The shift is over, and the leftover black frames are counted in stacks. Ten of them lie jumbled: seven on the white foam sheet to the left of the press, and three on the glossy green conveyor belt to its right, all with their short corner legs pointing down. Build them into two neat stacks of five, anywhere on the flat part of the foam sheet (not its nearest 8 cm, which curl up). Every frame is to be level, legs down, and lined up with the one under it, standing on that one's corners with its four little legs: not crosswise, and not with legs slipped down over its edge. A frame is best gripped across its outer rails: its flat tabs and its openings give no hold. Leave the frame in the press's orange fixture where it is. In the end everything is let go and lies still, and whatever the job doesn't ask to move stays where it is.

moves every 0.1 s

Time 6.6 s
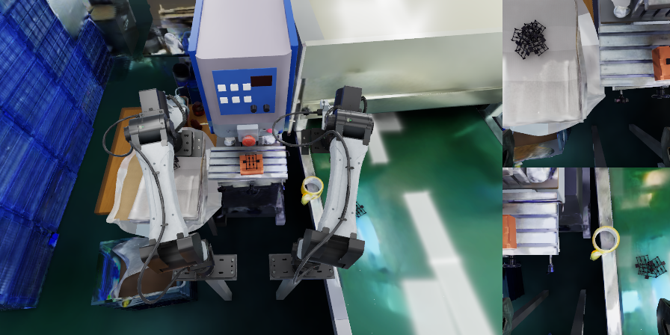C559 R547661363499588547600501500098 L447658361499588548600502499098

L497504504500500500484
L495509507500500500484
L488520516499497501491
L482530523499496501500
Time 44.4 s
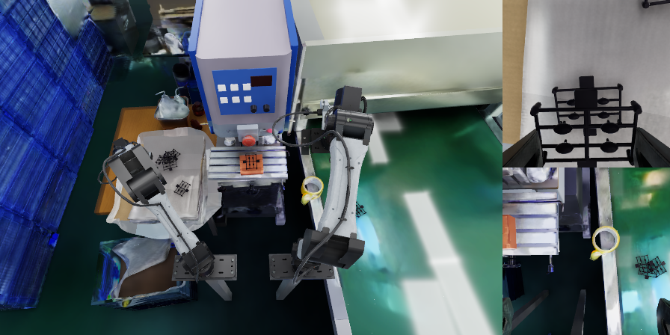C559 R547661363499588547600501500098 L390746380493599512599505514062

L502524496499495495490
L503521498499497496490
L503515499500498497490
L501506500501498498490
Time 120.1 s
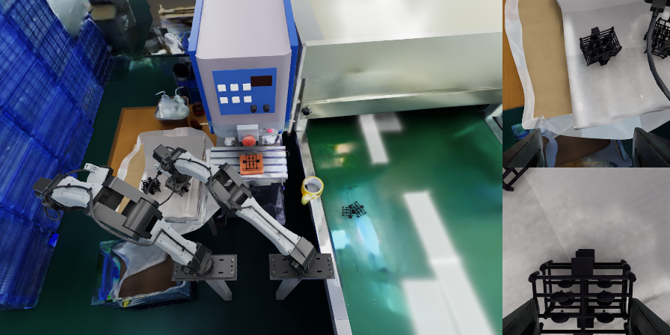C559 R422752377479597510549501587062 L378708348508584554599500484061

R501503500500500499490
R500502500
R500502500500500500504
R500503500
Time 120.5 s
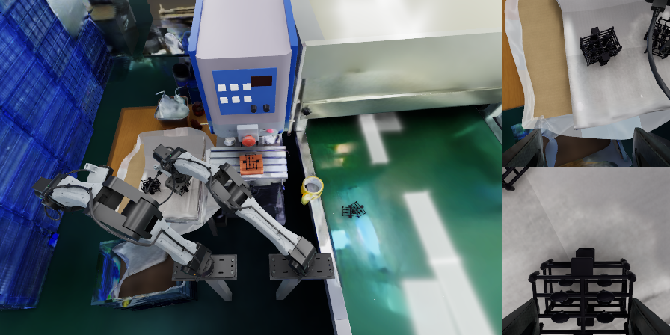C559 R422752377479597510549501587062 L378708348508584554599500484061

R500504500
R500503500500500500490
R500503500
R500503500500500500504
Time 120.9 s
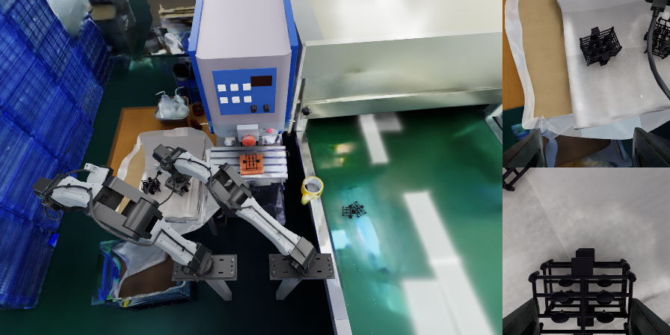C559 R422752377479597510549501587062 L378708348508584554599500484061

R500503500
R501503499
R501504499500500499490
R501504499
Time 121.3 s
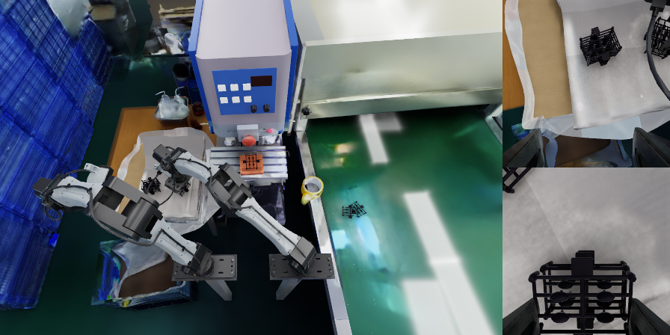C559 R421752378478597511549501587062 L378708348508584554599500484061

R501503499499500499504
R502502500
R501502500
R500499500500500500490
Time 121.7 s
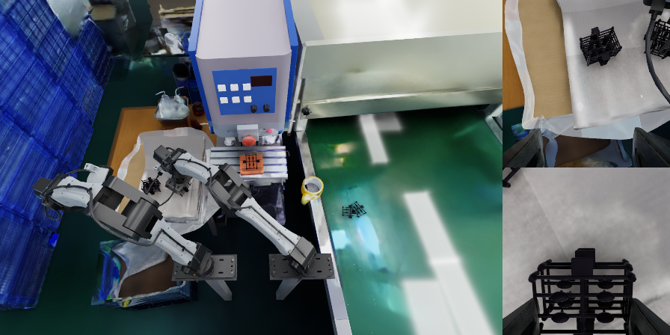C559 R422753377479597510549501587062 L378708348508584554599500484061

R499497500
R499497500501500501504
R499497501
R499497501
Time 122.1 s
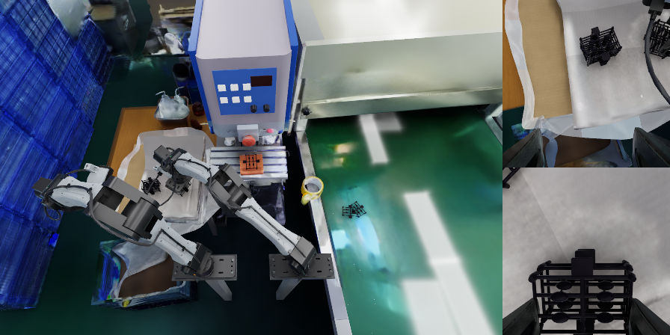C559 R422753377479597510549501587062 L378708348508584554599500484061

R500497500500500501490
R500497500
R500497500500500500504
R500497500
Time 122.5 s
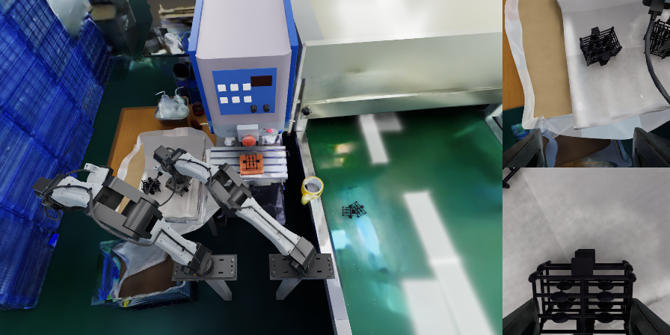C559 R422753377479597510549501587062 L378708348508584554599500484061

R500497500
R500497500500500500490
R500497500500500500521
R500497500500500500522
R500497500500500500515
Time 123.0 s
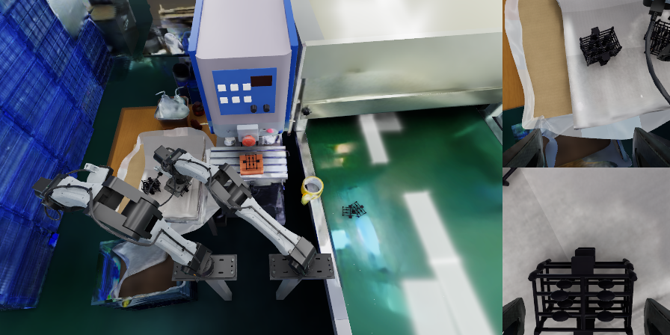C559 R422754377480597510549501587082 L378708348508584554599500484061

R499497501
R498497501
R497496502
R495490503502500502500
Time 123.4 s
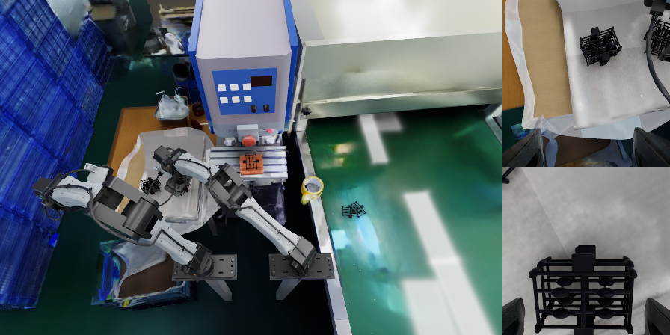C559 R422753377480597510549501587082 L378708348508584554599500484061

R494485504502500503500
R497474503502500503500
R498461503503500504500
R502448497503500504500
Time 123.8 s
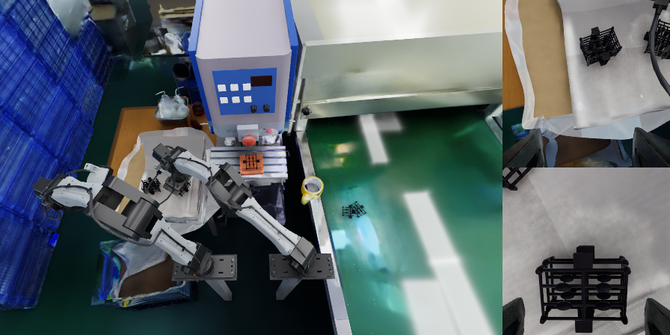C559 R422748377478597511549501587082 L378708348508584554599500484061

R507439493503500504500
R519447480502501502500
R527459470501502501500
R535473453501506500500
